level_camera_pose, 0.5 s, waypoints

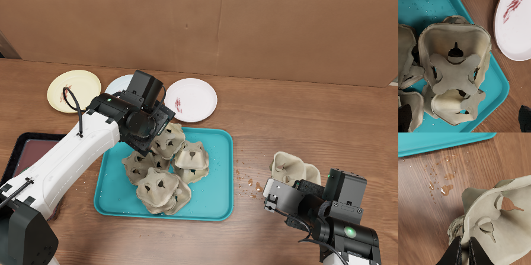R 227 670 196, -15 81 57, 34 -50 80, 8. L -97 673 367, 20 92 35, 57 -40 72, 86. Camera 847, 2 88 47, 100 -2 0
R557668299485581557534450580008 L476668342520592535557460572086

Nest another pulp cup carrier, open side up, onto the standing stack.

R572668304513589544514454588000 L475673342513594531562467572086
